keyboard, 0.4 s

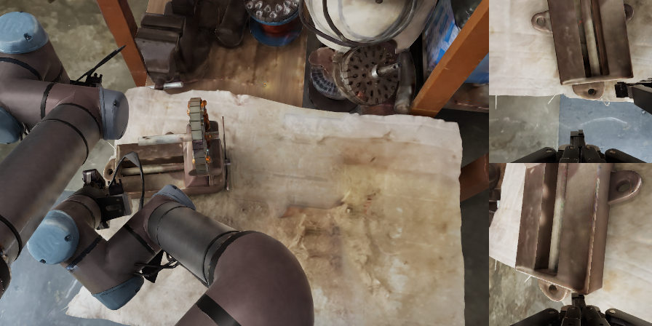R -300 987 347, -2 83 55, 17 55 -82, 0. L -348 908 438, -1 100 -9, -8 -9 -99, 1. Camera 1010, 0 92 39, 100 0 0

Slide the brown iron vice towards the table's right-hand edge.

L> d28 f37 w1 k3 q10 l2 x1
